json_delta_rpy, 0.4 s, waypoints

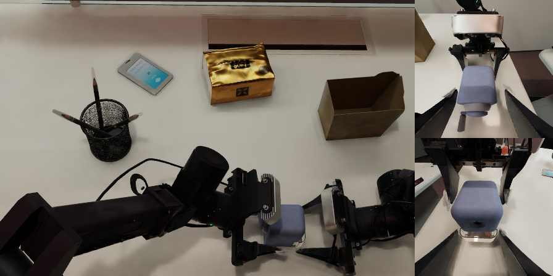R 333 -182 17, -5 91 -41, 100 5 -1, 69. L 327 -124 54, 0 -88 -48, -100 -1 2, 88. Camera 27 4 866, 50 0 -87, 5 -100 3

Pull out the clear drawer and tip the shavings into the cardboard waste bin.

{"right": {"position": {"x": 0.2, "y": 5.6, "z": -1.1}, "rotation": {"roll": 0.1, "pitch": 0.4, "yaw": -0.7}}, "left": {"position": {"x": 3.1, "y": -6.1, "z": -0.9}, "rotation": {"roll": -0.3, "pitch": -0.2, "yaw": 1.8}, "grip": 0.51}}
